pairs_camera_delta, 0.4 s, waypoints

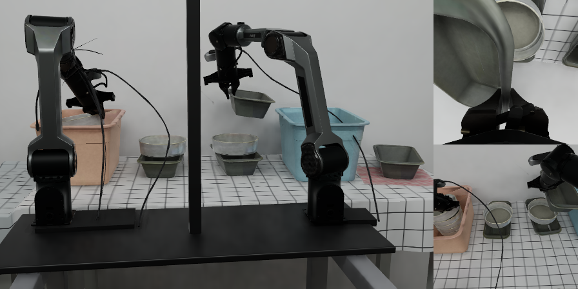R 41 -157 1513, 11 63 77, -98 18 -1, 9. L -350 -91 1485, 23 55 81, -97 12 19, 5. Camera 414, 0 -98 -22

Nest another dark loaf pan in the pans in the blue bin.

R: position x=+47 y=-41 z=-23 rotation rx=+2.0 ry=-0.5 rz=+1.8 grip=-9 | L: position x=-1 y=+14 z=+3 rotation rx=+1.3 ry=-2.2 rz=+8.5 grip=-5
